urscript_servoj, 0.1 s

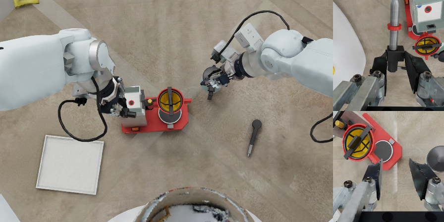R joints 25 45 -94 82 95 -26 -17, 495 -135 223, 11 51 -85, 64 -70 -33, 34. L joints -62 -69 122 -100 114 -10 -40, 396 97 343, -17 -22 -96, 95 -28 -10, 22. Camera 102 24 1435, 25 -3 -97, -11 -99 0
servoj([0.4385, 0.7891, -1.6477, 1.4274, 1.6548, -0.4481, -0.3032]) # right
rq_move(164) # right
servoj([-1.0887, -1.1972, 2.1327, -1.7379, 1.9879, -0.1766, -0.6933]) # left
rq_move(196) # left

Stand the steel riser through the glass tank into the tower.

servoj([0.4439, 0.7725, -1.6635, 1.4405, 1.5762, -0.3881, -0.3615]) # right
rq_move(168) # right
servoj([-1.0847, -1.2338, 2.1029, -1.6904, 2.0162, -0.1211, -0.7439]) # left
rq_move(255) # left
